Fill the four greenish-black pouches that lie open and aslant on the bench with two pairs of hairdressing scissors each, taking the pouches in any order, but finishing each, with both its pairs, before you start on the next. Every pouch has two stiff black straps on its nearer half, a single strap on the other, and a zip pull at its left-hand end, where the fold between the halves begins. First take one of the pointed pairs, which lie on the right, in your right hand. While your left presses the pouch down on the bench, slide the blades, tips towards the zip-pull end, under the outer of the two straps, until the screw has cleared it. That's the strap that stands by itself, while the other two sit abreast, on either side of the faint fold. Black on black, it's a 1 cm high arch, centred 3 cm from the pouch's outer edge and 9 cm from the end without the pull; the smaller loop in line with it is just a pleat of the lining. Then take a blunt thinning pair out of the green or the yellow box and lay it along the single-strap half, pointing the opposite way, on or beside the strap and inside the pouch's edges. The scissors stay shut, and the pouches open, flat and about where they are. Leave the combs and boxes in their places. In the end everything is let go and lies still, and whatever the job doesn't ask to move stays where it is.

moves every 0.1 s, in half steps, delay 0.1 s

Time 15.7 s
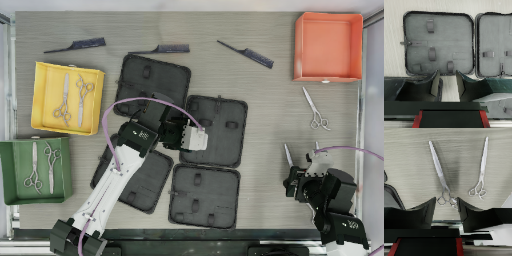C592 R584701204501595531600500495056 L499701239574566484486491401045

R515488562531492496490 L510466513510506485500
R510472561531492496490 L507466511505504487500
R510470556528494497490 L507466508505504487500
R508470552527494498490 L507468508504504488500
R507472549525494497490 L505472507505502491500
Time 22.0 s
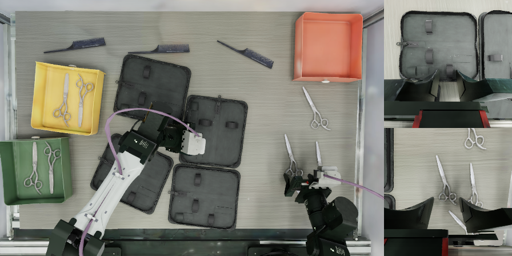C592 R585699210501572569600502497068 L501707237578561489489496401045

hold
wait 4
L501500498500500500494
L501500498500500500494
L500500500500500500487
L498500499499500502487
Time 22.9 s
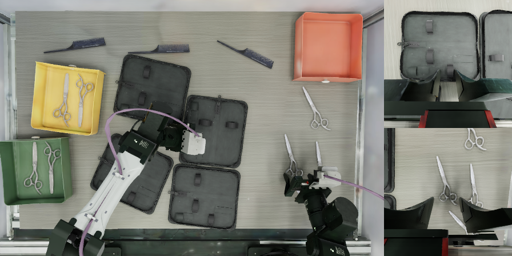C592 R585698210501572570600502497068 L501707237579561490489497401038

L500500497499500502487
L500500497497500500487
L500500500499500502487
L502500501500500500487
L502500504502500501489
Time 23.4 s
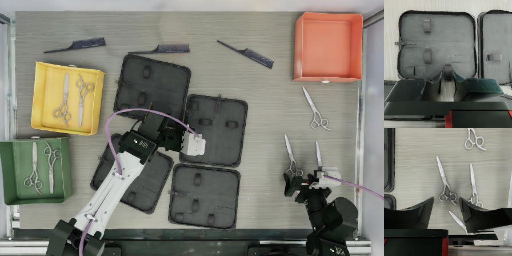C592 R585698210501572570600502497068 L500707236578561488489496401019

L501500506502500501490
L501500506502500501494
L501500506502500501494
L501498506500500500494
L501500506500500500504
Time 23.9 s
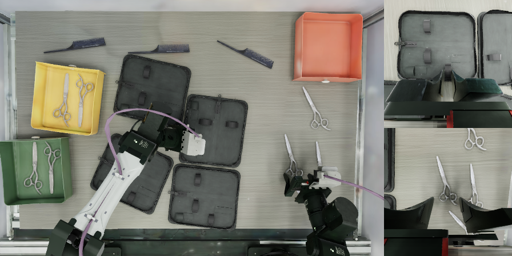C592 R585698210501572570600502497068 L500707236578561488489496401018

L502500504
L502500504
L503500502
L503500502
L504500501
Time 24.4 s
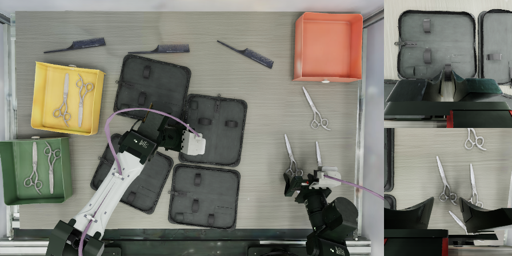C592 R585698210501572570600502497068 L500707236578562489489496401018

L504500501
L504500501
L504500501
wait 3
L503494500
L503490500
L514488508
L526488515
L540486521501494498500
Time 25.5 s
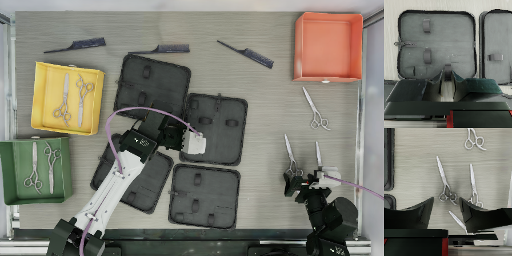C592 R585698210501572570600502497068 L501707239578562489489496401018

L548488517500488500500
L555488505498476499500
L559488506500466500500
L556490506503456500500
L550490504502450501500
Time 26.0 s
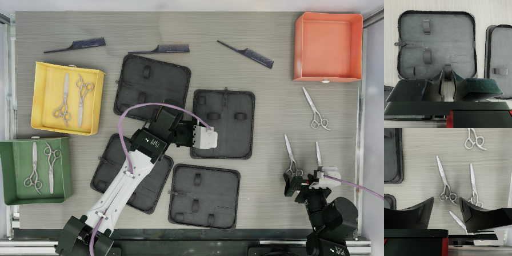C592 R585698210501572570600502497068 L510707240579561497500495400018

L549488503502446501500
L550488504503444502500
L550488504503442502500
L500500500500500500500
L500500500500500500500
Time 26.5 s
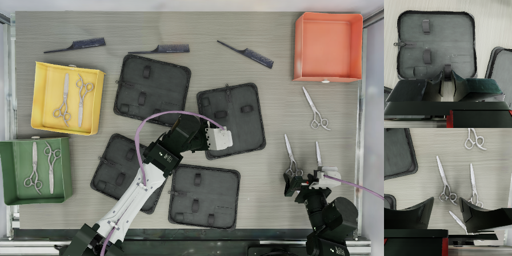C592 R585698210501572570600502497068 L519707240577562514521495402018

L487500500500508500500
L492500501
L493500502
L493500502
L493486502503502500500
L493474502
L500472503504494501500
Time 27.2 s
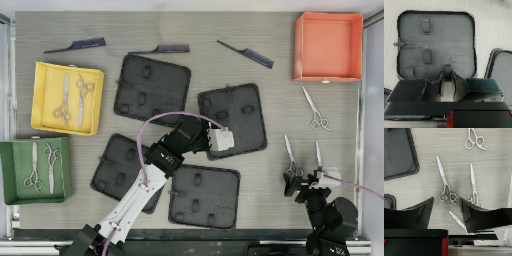C592 R585698210501572570600502497068 L519707239578561511517495402018

L509470502504486501500
L514470501504478501500
L515470507504470501500
L519470508504464501500
L519470508506462499500
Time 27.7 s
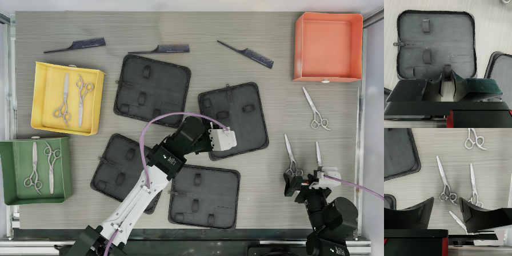C592 R585698210501572570600502497068 L521707239577562515524495403018

L519472508506460499500
L517472508506460499500
L515474510506460499500
L517476511506460499500
L516478512507458498500
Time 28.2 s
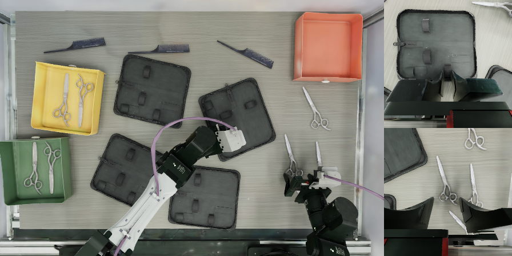C592 R585698210501572570600502497068 L526707238573563527539495408018

L520482513508458499500
L520484516508458499500
L524486518510460497500
L527488521510460497500
L529490525510460497500
